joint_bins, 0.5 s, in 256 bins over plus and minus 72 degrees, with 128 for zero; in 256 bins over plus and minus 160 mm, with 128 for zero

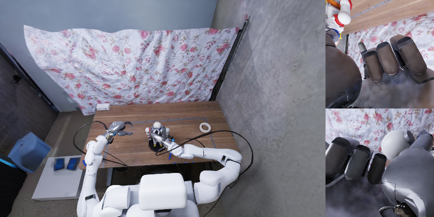R joints -6 -62 -74 -148 -129 27 32, 517 10 318, 100 -4 8, -4 -100 0, 83, tips -56 -109 237, -59 -207 243, -20 -140 138, -1 -142 133, 16 -149 128. L joints 67 39 -28 -134 12 2 -48, 471 214 353, 14 -50 -86, 99 11 10, 46, tips -89 135 214, -89 194 219, -43 152 124, -25 150 119, -8 162 111. Camera -118 13 1284, 65 -4 -76, -6 -100 1

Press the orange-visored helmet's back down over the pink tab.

128 128 128 128 128 128 128 233 128 128 128 128 128 128 128 128 128 128 128 128 128 128 128 126 129 130 130 126 127 128 128 128 128 128 128 128 128 128 128 128 128 128 128 128 128 128
